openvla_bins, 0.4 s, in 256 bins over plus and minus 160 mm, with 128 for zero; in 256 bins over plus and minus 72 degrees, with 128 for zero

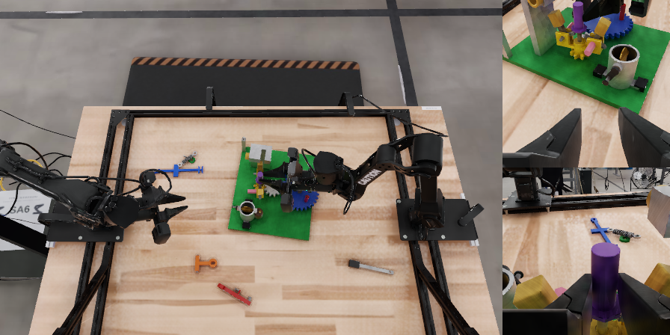R 38 30 1035, -97 -6 25, 16 -90 41, 15. L -180 94 944, 83 -8 55, 34 85 -39, 20. Camera 1042, -1 -42 -91

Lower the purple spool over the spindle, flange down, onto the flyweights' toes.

128 128 128 128 128 128 0 128 128 128 128 128 128 61
